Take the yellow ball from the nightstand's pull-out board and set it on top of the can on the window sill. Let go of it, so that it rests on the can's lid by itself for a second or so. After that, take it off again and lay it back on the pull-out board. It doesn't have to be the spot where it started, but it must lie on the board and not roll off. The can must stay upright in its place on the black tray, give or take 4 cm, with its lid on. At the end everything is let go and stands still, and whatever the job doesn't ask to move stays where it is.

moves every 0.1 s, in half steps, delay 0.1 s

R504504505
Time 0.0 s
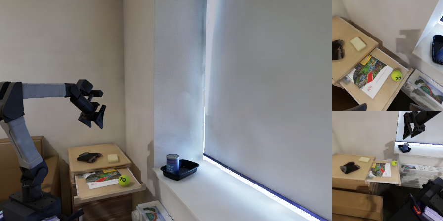C508 R411561525534565568590499456074

R512520519
R526544535497502501500
R540582550491504504500
R551628556483506509500
R556662555481508510500
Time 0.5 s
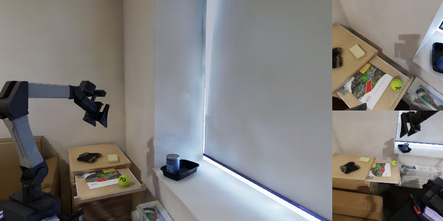C508 R416562534536560571589499455074

R555690545479508513500
R550710533476510514500
R545720518478510515500
R536722502478510515500
R527718485478510515500
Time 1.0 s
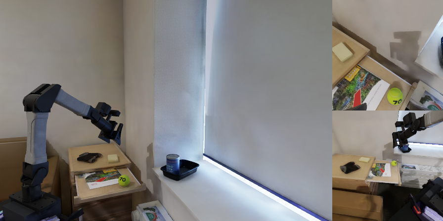C508 R430592548539563568587499451074

R517708470478510515500
R507690460480508514500
R498666451481508512500
R492638449481506512500
R488604452484506512500
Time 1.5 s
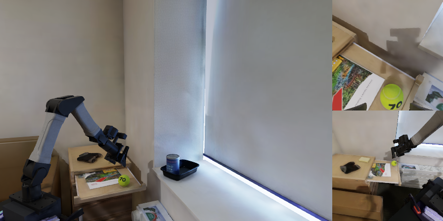C508 R435623549539567563585499447074

R487572458487504511500
R487552463488504509500
R486548467489504507500
R485548466489504507500
R485548466489502507500
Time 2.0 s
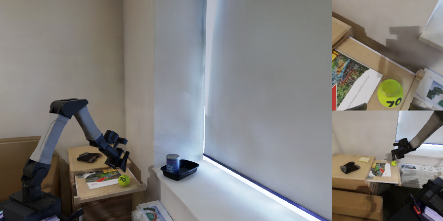C508 R436628548539568562585499447074

R483550465488502509500
R487542470489502507500
R493524480493502505500
R498508492
R499502497
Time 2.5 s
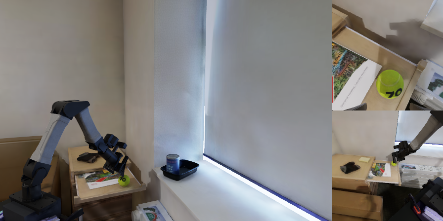C508 R434633544537572558584500446074

hold
hold
hold
hold
R512514507499502497500
R523528516498504496500
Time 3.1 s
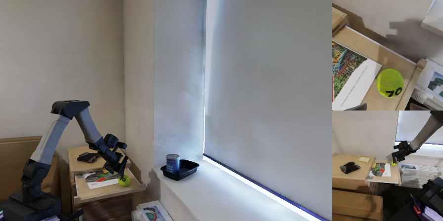C508 R434634543537573558584500446074

R531540531500504496500
R540530548504504493500
R542514556508502493500
R536500550508502493500
R532496546508500493500
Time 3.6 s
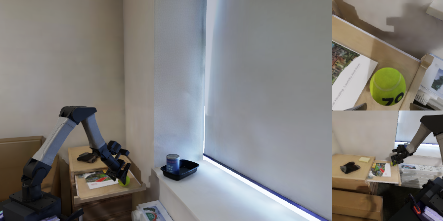C508 R436645545537576553583498444074

R529496542508500493500
R527496541508500493500
R525496537507500495500
R524492534507500495500
R522488533508500493500
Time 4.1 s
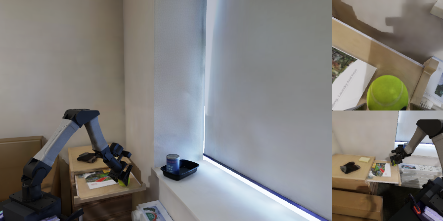C508 R438649548538576553583498444074

R522490533508500493500
R524492534507500495500
R522490533507500495500
R520484530507500495500
R516482525507500495500
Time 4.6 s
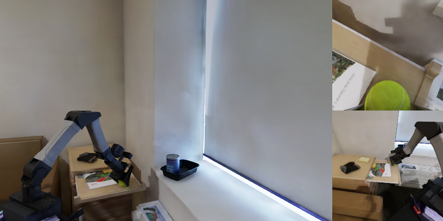C508 R440650550538575554583498444074

R517482523507500495500
R517482523507500495500
R517482523507500495500
R513484521506500497500
R509490512
R504496505
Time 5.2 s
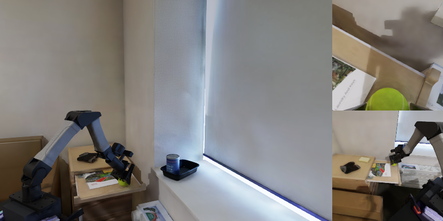C508 R441648553540573556583498444074

hold
hold
hold
hold
R499500502500500500475
R499500502500500500475
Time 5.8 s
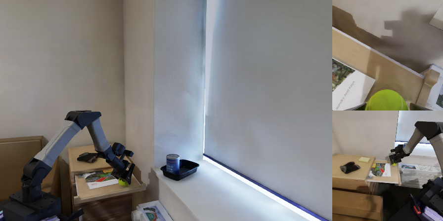C508 R442648553540573556583498444068

R499500502500500500489
R499500502500500500493
R499500502500500500493
R499500502500500500493
R499480502
R500460500
R506426497501500498490
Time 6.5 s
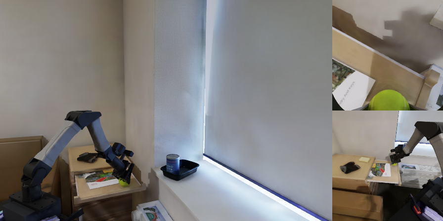C508 R442648553540573555583498444057

R515394497505502496490
R546364496513508489490
R569348491521512484504
R588356479522518482500
R593372465520520481500
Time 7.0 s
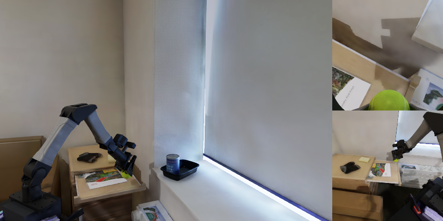C508 R448633551544571555580498440057

R593384461518522480490
R594386459519522479490
R600382462522524478504
R604376462523524476500
R608370464523524476500
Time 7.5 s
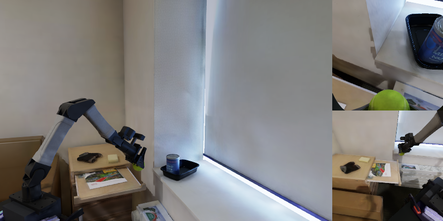C508 R467618542558561554569498428057

R607366466523524476490
R607364466522520478490
R603364464518516480504
R581382470513508485500
R557402480510502490500
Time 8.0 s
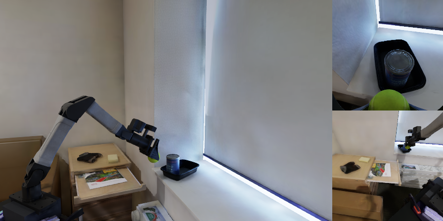C508 R491600533573549548556499417057

R524434495507496492490
R504452505506494494490
R496464507503494495504
R497464505503496495500
R497464505503496495500
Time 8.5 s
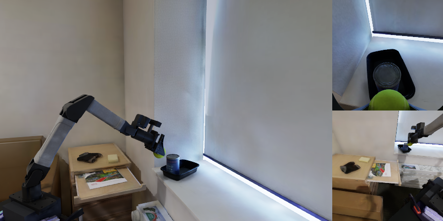C508 R494596532573547549555501417057

R497464505503496495490
R500464504501496494490
R501464503502498492504
R501466503502498492500
R501476503
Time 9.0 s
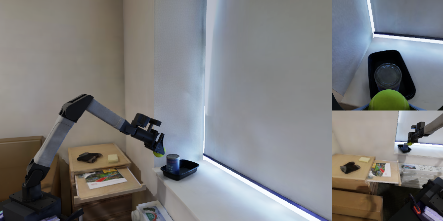C508 R494594533573547550556501417057

R499490502501500498490
R500502500
R500506500500500500504
R500506500
R500506500
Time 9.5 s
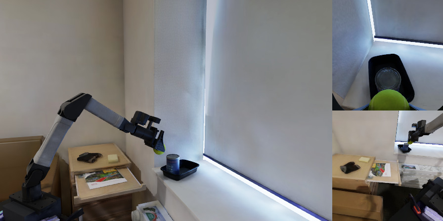C508 R495591533574544551557500418057

R498508499499500502490
R498508499
R498508499499500502504
R498508499
R498508499
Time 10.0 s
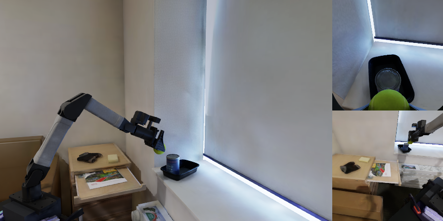C508 R495591533574544551557500418057

R522510517499500502490
R548510534
R546512533499500502504
R548532534
R547548536496500507500
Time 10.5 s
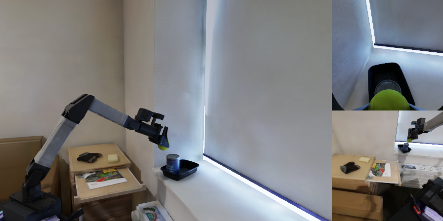C508 R501587538575542551557500418057

R548550537497500505490
R539552529496500507490
R532550525496500507504
R531546522
R524546518
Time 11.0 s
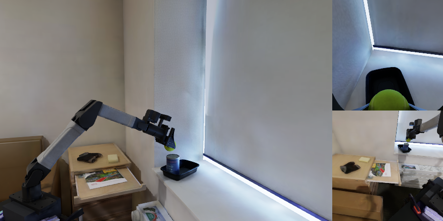C508 R509590543575543551557500418057

R518550513497500505490
R513554510497500505490
R511556509496500507504
R511556509496500507500
R508552507497500505500
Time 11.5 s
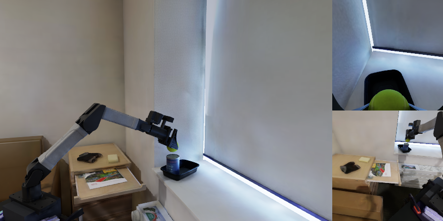C508 R513592545575542551557500418057

R504552505497500505490
R502552504497500505490
R501552503496500507504
R502552501496500507500
R502552501496500507500
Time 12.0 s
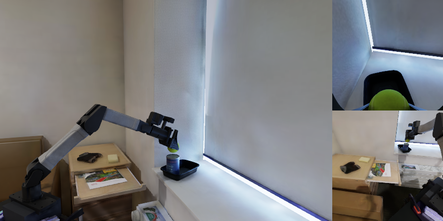C508 R513593546575542551557500418057

R502550501496500507490
R501548503496500507490
R499540502497500505504
R500520500
hold
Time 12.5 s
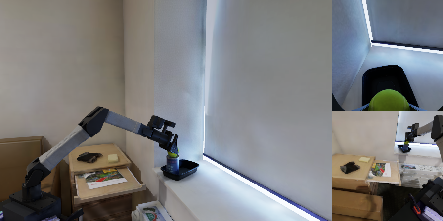C508 R513600546574545551557500418057

R500498500500500500490
hold
R500498500500500500519
R500498500500500500519
R500498500500500500513
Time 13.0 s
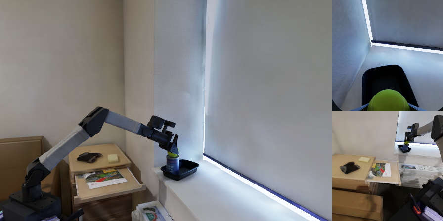C508 R513599546574545551557500418069

hold
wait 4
R491492495
R484482488
R469468478
R456454468
